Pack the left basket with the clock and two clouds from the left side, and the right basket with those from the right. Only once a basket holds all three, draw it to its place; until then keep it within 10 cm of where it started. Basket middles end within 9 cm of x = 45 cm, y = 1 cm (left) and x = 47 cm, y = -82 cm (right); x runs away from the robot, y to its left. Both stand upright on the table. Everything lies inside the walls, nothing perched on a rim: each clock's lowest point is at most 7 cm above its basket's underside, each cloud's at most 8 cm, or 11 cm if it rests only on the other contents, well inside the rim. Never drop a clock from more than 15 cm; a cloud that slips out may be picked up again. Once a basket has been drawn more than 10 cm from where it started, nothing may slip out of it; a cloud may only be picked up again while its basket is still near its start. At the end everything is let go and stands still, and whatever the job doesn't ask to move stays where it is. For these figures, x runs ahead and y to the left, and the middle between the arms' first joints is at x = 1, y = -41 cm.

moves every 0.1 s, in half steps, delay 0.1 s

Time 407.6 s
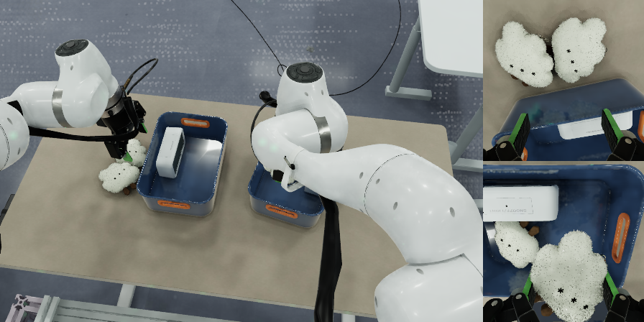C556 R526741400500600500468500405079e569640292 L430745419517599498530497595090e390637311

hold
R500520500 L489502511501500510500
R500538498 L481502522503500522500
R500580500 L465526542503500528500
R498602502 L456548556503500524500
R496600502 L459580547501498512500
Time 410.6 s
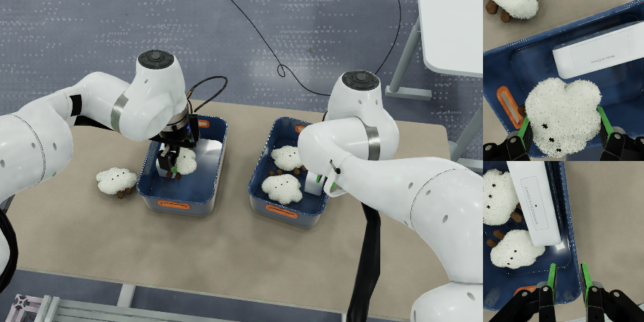C556 R553740391500600500591500459034e578635282 L464741405500600500538500593077e398638309

R511502495500480500500 L536498482
R504500498500490500500 L510498497
hold
hold
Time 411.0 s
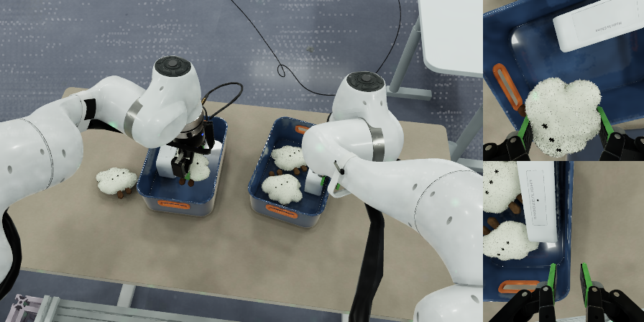C556 R554740390500600500595500468034e578635281 L469741402500600500538500592077e400638309

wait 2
R502516498 L498518500
R502532496 L498538502502502500490
R500552500 L500580504
R498558504 L502604504
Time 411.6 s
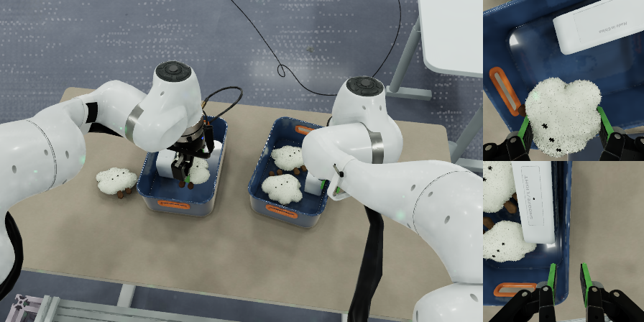C556 R555744389500600499595500468034e578635282 L469746402500600500539500592077e401639310

R498544504 L502602502
R496528502 L504580502
R496508500500502500466 L502546500
R498502500500502500466 L502530500
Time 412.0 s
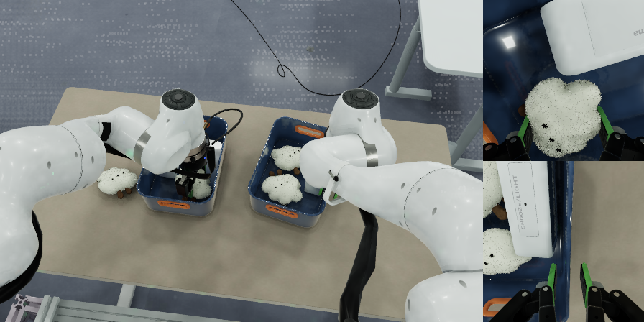C556 R555752389500600499595499468033e577636285 L469765402500600500539500592077e405642316

R498500502502500500470 L502512502500500500514
R498500502502500500480 L502504502500500500513
R498502500500500500490 L502500502500500500513
R500502500500500500494 L502502500500500500505
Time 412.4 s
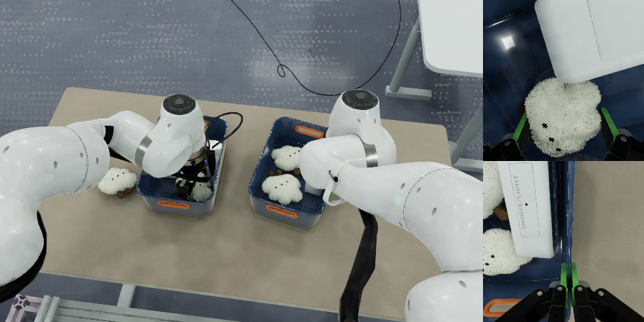C556 R555752390500600500594500467007e577636285 L469767402500600500539500592090e406643317

R507502495500500500494 L500494500
R515502490500500500494 L500486500
R536502478 L492464501
R553502470 L484448500
